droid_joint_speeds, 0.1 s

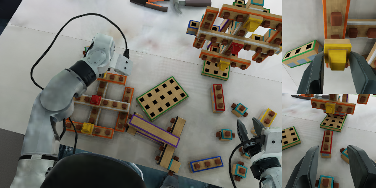R joints -33 -107 83 -15 96 -44 11, 296 -278 142, 90 29 -32, 30 -95 -1, 39. L joints -94 32 -87 52 2 27 -83, 382 176 74, 3 22 -97, -100 -2 -3, 31. Camera 90 -33 687, 37 9 -92, 24 -97 0

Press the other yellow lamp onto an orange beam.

[0.00, 0.00, 0.00, 0.00, 0.00, 0.00, 0.00, 0.53, 0.03, 0.10, -0.25, -1.05, 0.34, 1.10, 0.20, 1.00]
